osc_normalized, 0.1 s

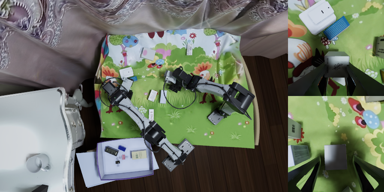R 356 -99 19, 43 21 -88, 42 -91 -1, 81. L 501 148 54, 10 -31 -95, -90 -43 4, 35. Camera 335 159 1288, 6 -6 -100, -70 -71 0

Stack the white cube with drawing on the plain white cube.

[0.000, 0.000, 0.000, 0.000, 0.000, 0.000, -0.66, 0.006, -0.003, 0.014, -0.001, -0.009, 0.000, 0.40]
